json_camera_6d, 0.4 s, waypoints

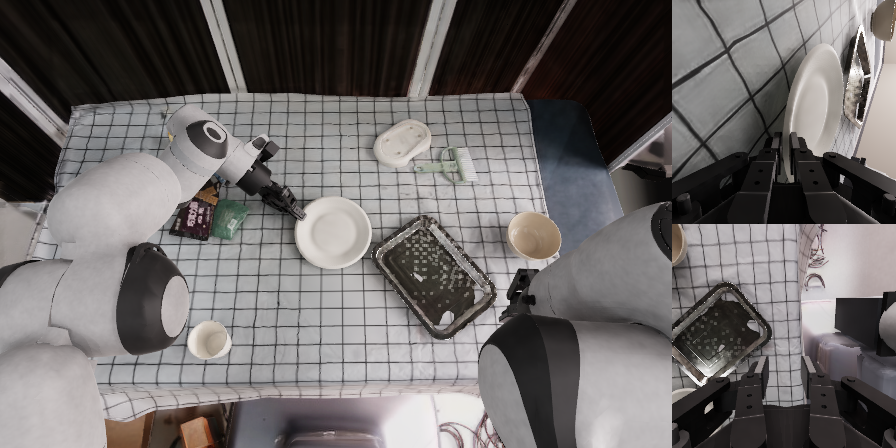R 246 150 554, 1 42 91, -5 91 -42, 30. L -91 -24 933, 71 60 36, 49 -7 -87, 7. Camera 873, 0 -40 -92
{"right": {"position": [0.246, 0.150, 0.554], "rotation": [0.999, 0.039, -0.031, -0.049, 0.906, -0.421], "gripper": 0.030}, "left": {"position": [-0.091, -0.024, 0.933], "rotation": [0.499, -0.794, 0.348, 0.494, -0.070, -0.867], "gripper": 0.007}}

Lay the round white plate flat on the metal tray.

{"right": {"position": [0.246, 0.150, 0.554], "rotation": [0.999, 0.039, -0.031, -0.049, 0.906, -0.421], "gripper": 0.030}, "left": {"position": [-0.093, -0.028, 0.933], "rotation": [0.498, -0.794, 0.349, 0.495, -0.070, -0.866], "gripper": 0.000}}
